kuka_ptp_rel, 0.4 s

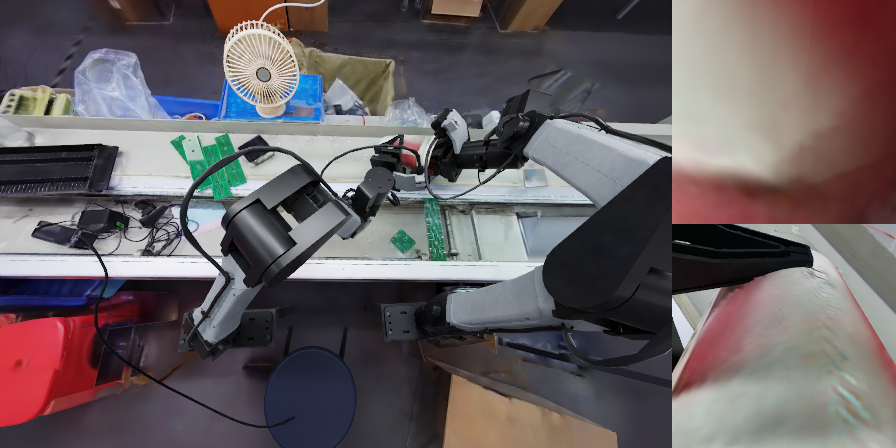R joints -20 100 67 -40 -45 -67, 377 -242 111, 44 59 -68, 81 -59 0, 19. L joints -51 135 67 67 -17 63, 408 -196 96, 83 -56 -2, -27 -37 -89, 73. Camera 63 -1 559, 31 -4 -95, -4 -100 3

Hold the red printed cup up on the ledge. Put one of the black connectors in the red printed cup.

R: PTP_REL {A1 -6.02, A2 -4.78, A3 3.83, A4 -10.51, A5 1.99, A6 0.09}
R: GRIP(19.8)
L: GRIP(60.5)
